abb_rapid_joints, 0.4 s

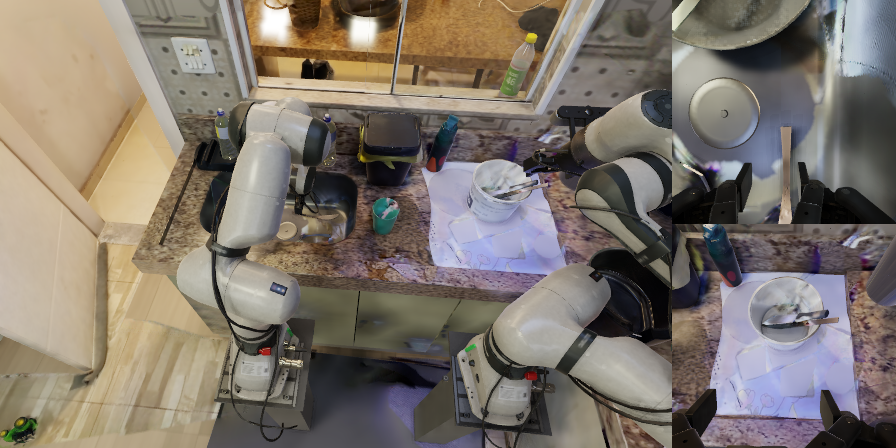R joints 39 -80 -36 -160 -48 107 27, 344 -365 565, 45 1 -89, 1 -100 0, 89. L joints -13 49 10 -116 -6 165 -91, 566 306 71, 1 11 -99, 100 0 1, 44. Camera -316 74 1241, 57 6 -82, 9 -100 -1
T_ROB_R: MoveAbsJ [39.1,-80.2,-36.4,-159.6,-48.0,106.8,27.0], vmax, fine, tool0;
T_ROB_R: g_MoveTo 89.0;
T_ROB_L: MoveAbsJ [-12.7,49.5,9.8,-115.6,-5.5,164.6,-91.4], vmax, fine, tool0;
T_ROB_L: g_MoveTo 43.6;

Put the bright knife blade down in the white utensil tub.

T_ROB_R: g_MoveTo 89.2;
T_ROB_L: MoveAbsJ [-12.2,55.5,9.0,-112.6,-6.6,169.7,-92.0], vmax, fine, tool0;
T_ROB_L: g_MoveTo 49.7;
